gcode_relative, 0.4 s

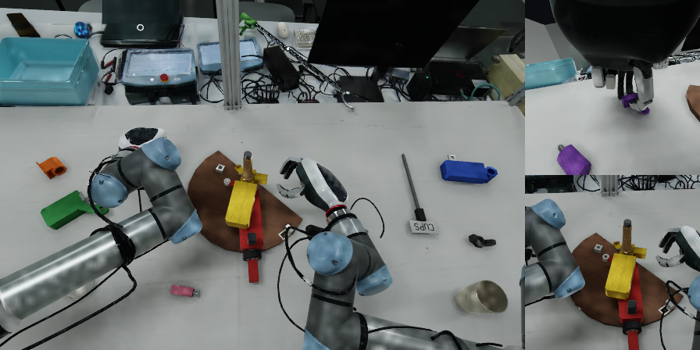R 588 -145 127, 27 88 -39, 96 -28 4, 34, tips -29 111 190, -30 160 192, -52 159 185, -19 106 114, -62 116 85. L 736 233 26, 6 -50 -86, -99 -12 -1, 17, tips -65 -110 173, -62 -149 175, -84 -159 173, -37 -102 119, -79 -117 77. Camera 186 -29 844, 50 -7 -86, -6 -100 5

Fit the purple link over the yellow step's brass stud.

T1 G91 G1 X0.0 Y0.0 Z0.0 A0.0 B0.0 C0.0 S40.1
T2 G91 G1 X-5.8 Y-22.9 Z42.9 A-0.1 B0.1 C-8.5 S0.0
